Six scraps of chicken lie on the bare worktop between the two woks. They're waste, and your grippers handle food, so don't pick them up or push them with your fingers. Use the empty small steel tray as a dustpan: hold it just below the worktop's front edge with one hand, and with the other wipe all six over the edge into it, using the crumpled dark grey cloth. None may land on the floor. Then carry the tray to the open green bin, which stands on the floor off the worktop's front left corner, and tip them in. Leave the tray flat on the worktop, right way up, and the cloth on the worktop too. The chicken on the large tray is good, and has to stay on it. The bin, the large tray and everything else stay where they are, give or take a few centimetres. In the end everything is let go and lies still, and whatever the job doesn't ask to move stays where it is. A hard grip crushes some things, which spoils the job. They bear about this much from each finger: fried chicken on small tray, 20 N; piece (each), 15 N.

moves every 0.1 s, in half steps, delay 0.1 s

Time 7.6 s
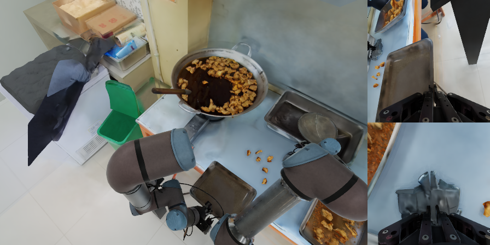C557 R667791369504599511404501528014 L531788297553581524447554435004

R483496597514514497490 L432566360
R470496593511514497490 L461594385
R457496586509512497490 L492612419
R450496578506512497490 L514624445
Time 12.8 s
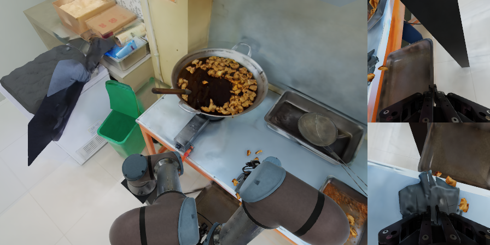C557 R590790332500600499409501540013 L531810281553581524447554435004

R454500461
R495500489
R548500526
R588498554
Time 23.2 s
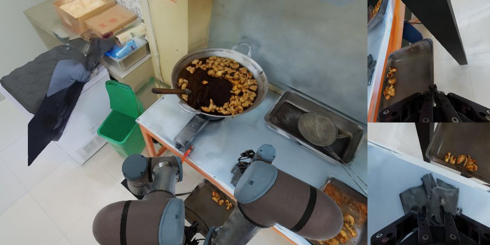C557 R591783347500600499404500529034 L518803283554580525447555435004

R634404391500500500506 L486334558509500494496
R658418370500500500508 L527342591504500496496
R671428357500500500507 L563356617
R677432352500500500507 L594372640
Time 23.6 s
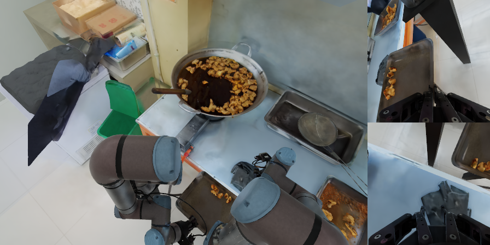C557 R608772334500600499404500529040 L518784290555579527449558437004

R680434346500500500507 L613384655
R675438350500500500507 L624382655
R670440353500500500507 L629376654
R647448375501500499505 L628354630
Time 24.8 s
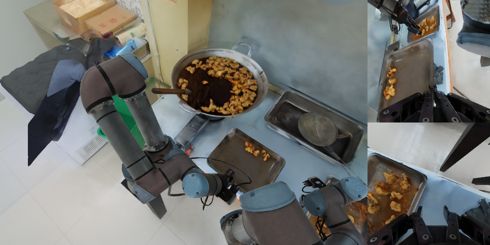C557 R645759303500600500404500529052 L553721324556578527449558437004

L458300635
L439328662
L425350681
L416370695
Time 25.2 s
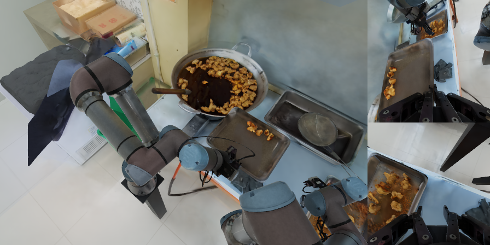C557 R645759303500600500404500529052 L548698340556578527449558437004

L410384703
L407392706
L406396708
L406398708
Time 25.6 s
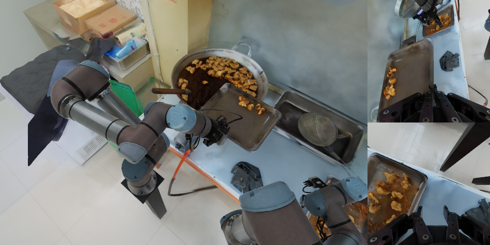C557 R645759303500600500404500529052 L538685365555579527448558437004

L404398709
L397400707
L392404705
L375412699
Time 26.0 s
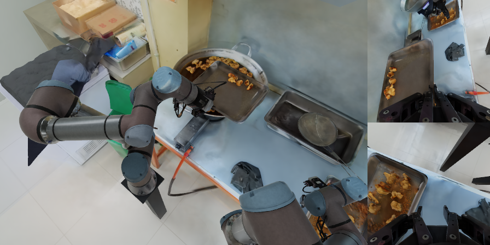C557 R645759303500600500404500529052 L526673390555579527448557436004

L359420691
L340432680
L324444667
L308458652
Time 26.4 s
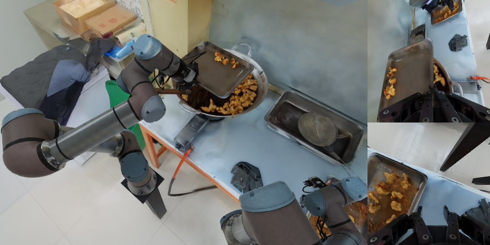C557 R645759303500600500404500529052 L509664413555579527448557437004

L294468638
L286476626
L280482620
L277486615
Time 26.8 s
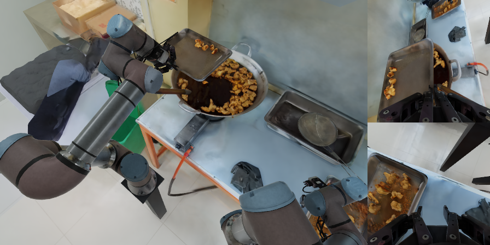C557 R645759303500600500404500529052 L484661430555579527448557437004

L276490610
L272498603
L268504596
L264516583
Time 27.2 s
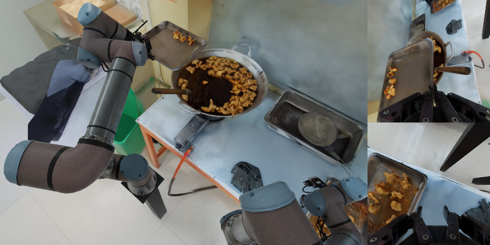C557 R645759303500600500404500529052 L458661443555579527448558437004

L261526572
L259538555
L259548544
L259562527
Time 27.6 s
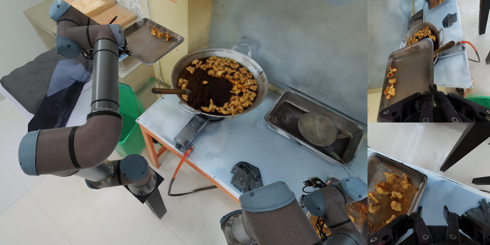C557 R645759303500600500404500529052 L429664452555579527448558437004

L261570514
L264578503
L265584496
L271586490
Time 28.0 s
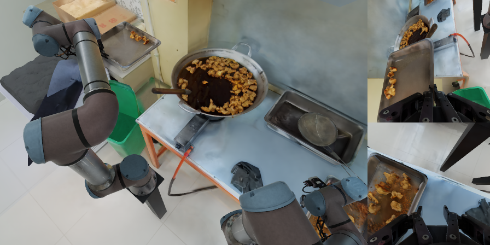C557 R645759303500600500404500529052 L400673454555579527448558437004

L274586487
L294580488
L314574488
L349560490
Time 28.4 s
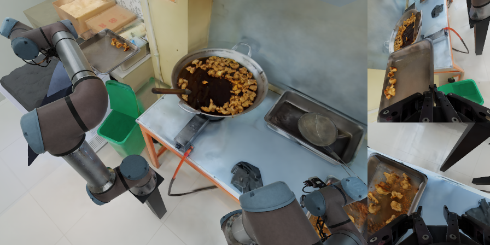C557 R645759303500600500404500529052 L374683452556579527449558437004

L377548494
L417532494
L448520498
L472512499
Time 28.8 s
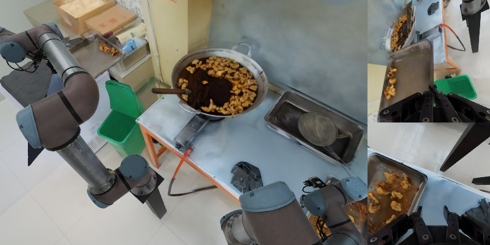C557 R645759303500600500404500529052 L360688451556579527449558437004

L486506500
L493502501
hold
hold
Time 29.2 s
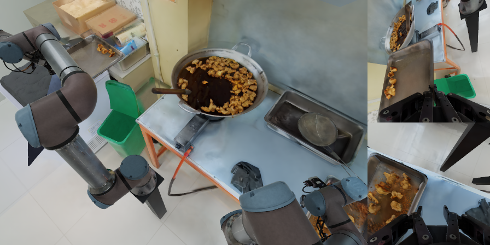C557 R645759303500600500404500529052 L358689451556579527449558437004

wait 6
L492518494
L479536490
L455568479
L434596472
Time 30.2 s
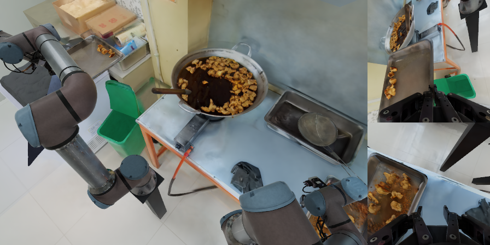C557 R645759303500600500404500529052 L357691451556578527449558437004

L409634460499502501496
L392660451
L379684447
L371700444497502503496
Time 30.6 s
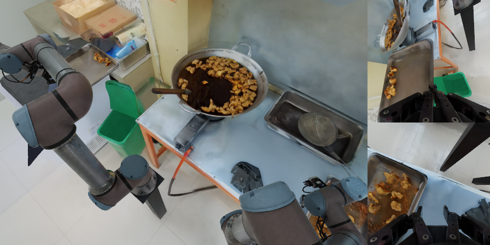C557 R645759303500600500404500529052 L347707447556579527448558437004

L372712448497502506496
L375722454498502507496
L385730464500502511496
L393736473501502513496
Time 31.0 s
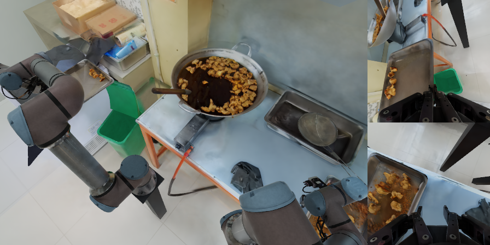C557 R645759303500600500404500529052 L331732441554580526446556437004

L405744486503502517496
L415748496504502521496
L429752507504502524496
L439754517507502527496
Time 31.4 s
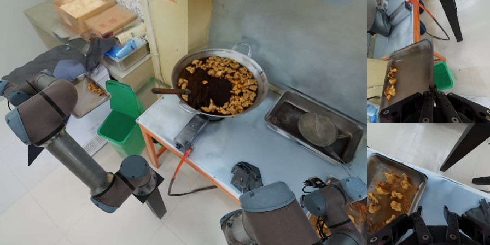C557 R645759303500600500404500529052 L320761440548583527442553438004

L446754524507500530496
L451754530507500530496
L456752535508500531496
L460750536508500534496
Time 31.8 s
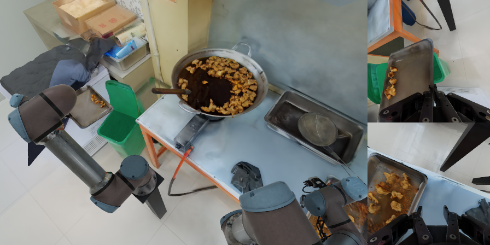C557 R645759303500600500404500529052 L314791444538588529436548440004

L465718536512500544496
L472686535515500553496
L482632531516500560496
L490584527516500563496
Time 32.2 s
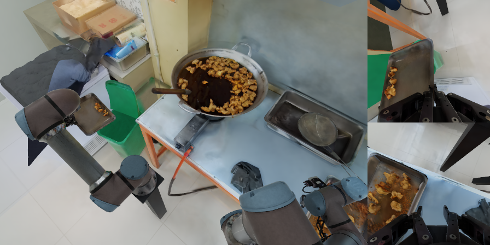C557 R645759303500600500404500529052 L309816448521592534427538442004

L497540520516500563496
L500510517516500560496
L504488513516498560496
L508474511516498557496
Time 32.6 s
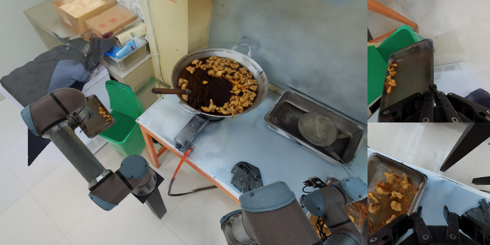C557 R645759303500600500404500529052 L309821451497592540420522445004

L515464507516498557496
L524456505516500557496
L540454498516500560496
L554456492516500560496
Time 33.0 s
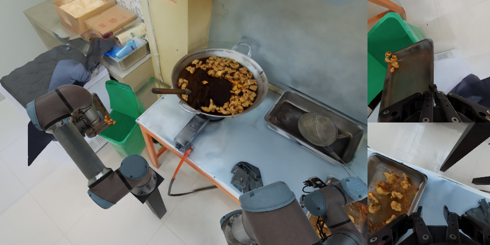C557 R645759303500600500404500529052 L311817452476586546416506445004

L575458483516500563496
L594466473516500563496
L607468467517500564496
L614468462517498564496
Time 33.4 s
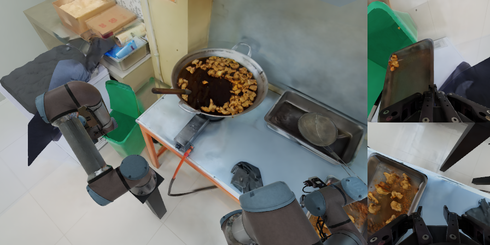C557 R645759303500600500404500529052 L321812451455573551417488445004

L617468460519498563496
L617468460517498561496
L603472462515498553496
L588476468513500546496
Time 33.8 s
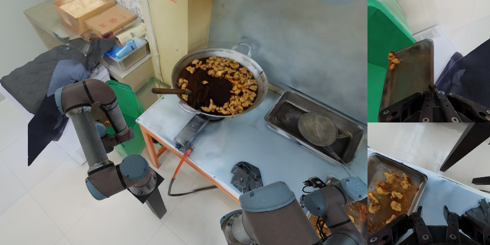C557 R645759303500600500404500529052 L335809447438555556423471444004

L560484476508500531496
L539490482505500520496
L520496489503500511496
L509498492
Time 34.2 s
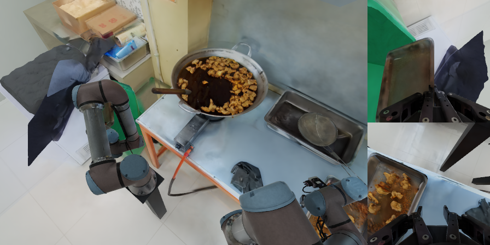C557 R645759303500600500404500529052 L342807445432545558427464443004

L503500494
L500500494
L499502496
hold
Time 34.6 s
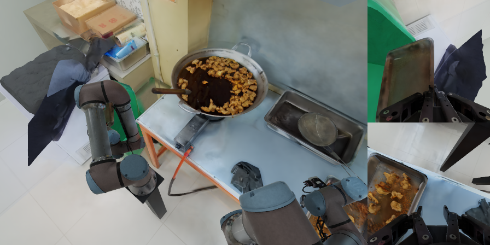C557 R645759303500600500404500529052 L343806444432544558427463443004

hold
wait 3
L483484500497498491496
L468468498495498483496
L438434496494498467496
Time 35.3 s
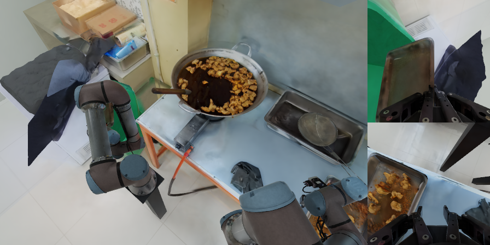C557 R645759303500600500404500529052 L342806444432546557427463443004

L414408491491498453496
L387380487488496439496
L370358481486496428496
L386340465482494415496
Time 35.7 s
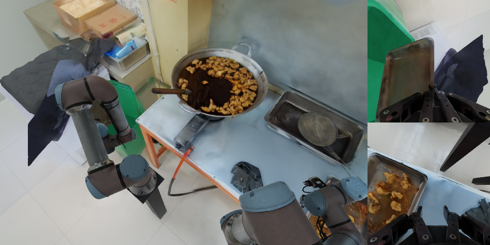C557 R645759303500600500404500529052 L330796444442561554421476443004

L408326450481494405496
L482334426481496399496
L547342405481496396496
L614358388481496396496
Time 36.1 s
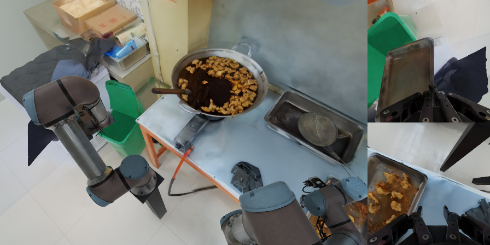C557 R645759303500600500404500529052 L321780439466581548418499443004

L666374376482496398496
L700390374483496405496
L716408378485498412496
L723424391486498419496
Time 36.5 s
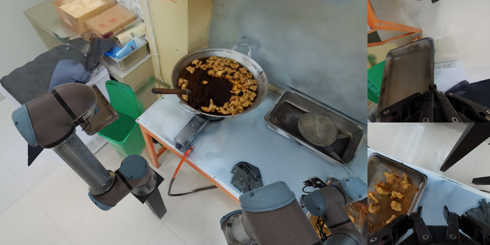C557 R645759303500600500404500529052 L340766425501591541424527441004

L725434402486498425496
L732448421487498435496
L736458434487498440496
L741472456488498450496
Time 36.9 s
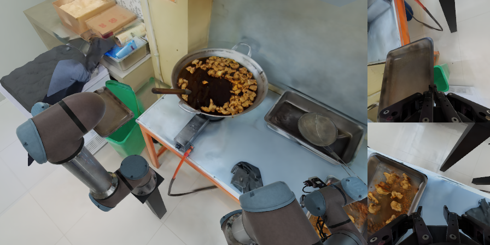C557 R645759303500600500404500529052 L367758413528589536435545438004

L744484473488500459496
L745496492489500469496
L745506506489500477496
L742516517490500481496
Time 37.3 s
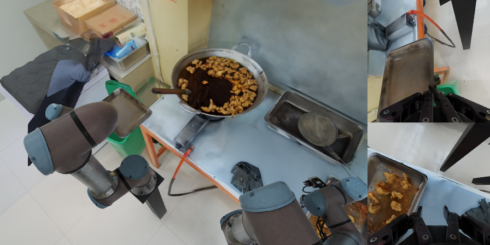C557 R645759303500600500404500529052 L396757411543585532444552436004

L737522524490500484496
L723542532492500489496
L709558541492500491496
L679582550493500493496
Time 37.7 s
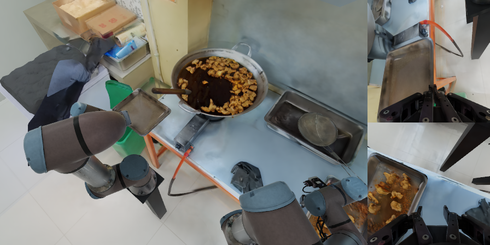C557 R645759303500600500404500529052 L424760415547583528447553434004

L652600554493500496496
L619616557493500498496
L597626560
L572626558
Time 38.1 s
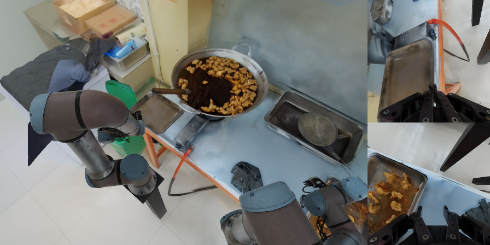C557 R645759303500600500404500529052 L441772422549583526448552432004

L558624555496500501496
L543604545
L531586532
L519568520
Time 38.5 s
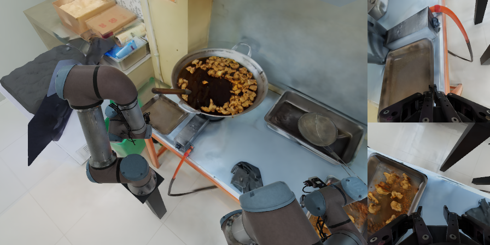C557 R645759303500600500404500529052 L447786428548584525448550431004

L512556513
L507538507
L504524504
L504514501
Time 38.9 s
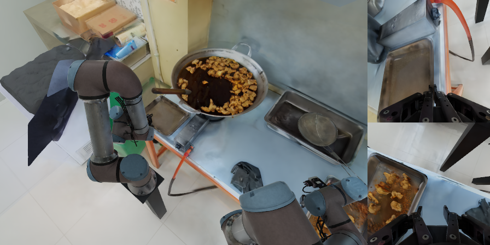C557 R645759303500600500404500529052 L449793430548584525447550431004

L503508500
L503504500
hold
hold
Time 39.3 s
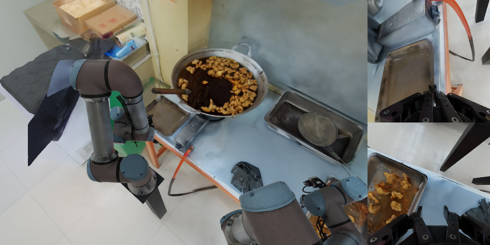C557 R645759303500600500404500529052 L449794430548584524447550431004

hold
L500498500500500500524
L500498500500500500524
L500498500500500500524
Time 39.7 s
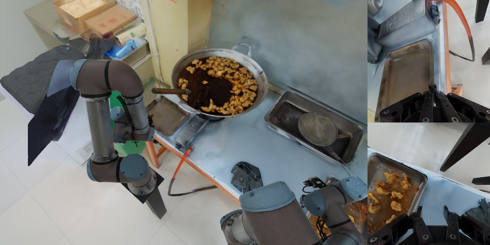C557 R645759303500600500404500529052 L449794430548584524447550431004

L500498500500500500524
L500498500500500500514
hold
hold
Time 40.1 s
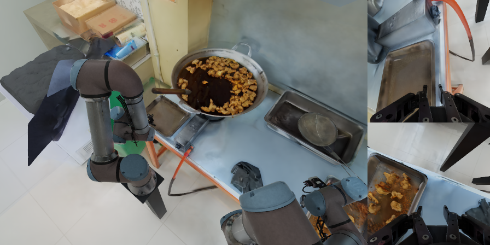C557 R645759303500600500404500529052 L449793430548584524447550431028

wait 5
L490484496
L480468491
L468444484
L457426478
L447406471
L438390468
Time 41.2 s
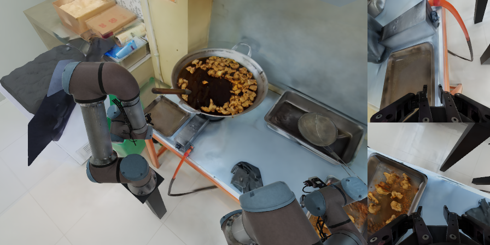C557 R645759303500600500404500529052 L445786428548584524447550431028

L433382465
L430376462
L437388466
L445402469
